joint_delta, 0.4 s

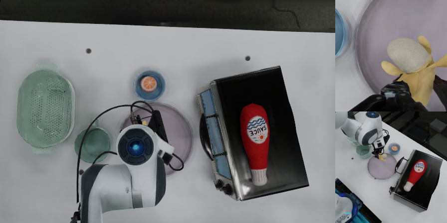R joints 21 7 -11 -145 6 152 79, 457 81 106, -1 0 -100, -96 -28 1, 32. Camera 499 32 1044, 5 -3 -100, 2 -100 4

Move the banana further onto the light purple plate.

R475575520468565607437468
